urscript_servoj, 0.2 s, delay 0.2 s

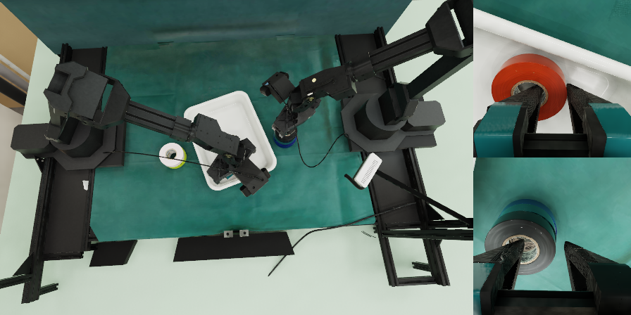R joints 1 -3 43 0 50 53, -5 -195 60, 0 0 -100, 62 -79 0, 42. L joints -15 34 -8 0 64 37, -121 -1 24, 0 0 -100, -62 79 1, 24. Camera -315 -11 807, 28 -1 -96, -6 -100 -1
servoj([0.0168, -0.0456, 0.7424, 0.0025, 0.8714, 0.9174]) # right
rq_move(96) # right
servoj([-0.2592, 0.5996, -0.1454, 0.0057, 1.1115, 0.6512]) # left
rq_move(164) # left

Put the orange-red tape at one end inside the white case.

rq_move(114) # right
servoj([-0.2592, 0.6023, -0.1435, 0.0058, 1.1108, 0.6512]) # left
rq_move(255) # left
